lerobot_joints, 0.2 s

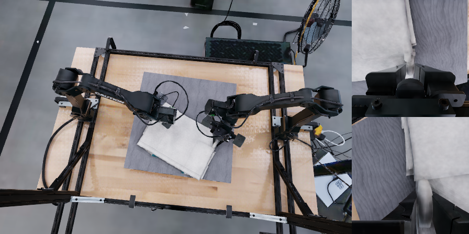R joints 1 92 58 -41 -33 -54, -93 -143 108, -54 21 -82, 49 86 -10, 12. L joints -6 102 75 -58 -23 -64, 23 117 110, 38 -12 -92, 50 86 9, 12. Camera -305 20 1022, 32 2 -95, 9 -100 1
{"right_j1.pos": 0.9, "right_j2.pos": 91.9, "right_j3.pos": 57.6, "right_j4.pos": -40.9, "right_j5.pos": -32.8, "right_j6.pos": -53.6, "right_grip.pos": 15, "left_j1.pos": -5.7, "left_j2.pos": 102.3, "left_j3.pos": 74.8, "left_j4.pos": -58.1, "left_j5.pos": -23.0, "left_j6.pos": -64.4, "left_grip.pos": 15}

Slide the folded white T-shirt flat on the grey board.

{"right_j1.pos": 3.0, "right_j2.pos": 90.7, "right_j3.pos": 56.3, "right_j4.pos": -37.6, "right_j5.pos": -31.4, "right_j6.pos": -46.1, "right_grip.pos": 0, "left_j1.pos": -3.7, "left_j2.pos": 102.4, "left_j3.pos": 75.0, "left_j4.pos": -56.1, "left_j5.pos": -22.8, "left_j6.pos": -57.7, "left_grip.pos": 0}
